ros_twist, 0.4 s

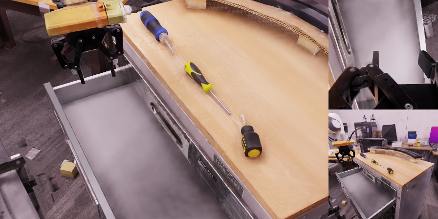R 416 144 34, 4 -21 -98, -95 29 -11, 61. Camera 189 -477 539, 39 62 -68, 85 -53 0

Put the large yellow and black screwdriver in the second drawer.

twist: {linear: {x: 0.093, y: -0.050, z: 0.040}, angular: {x: 0.13, y: 0.02, z: 0.12}}
gripper: {position: 0.061}
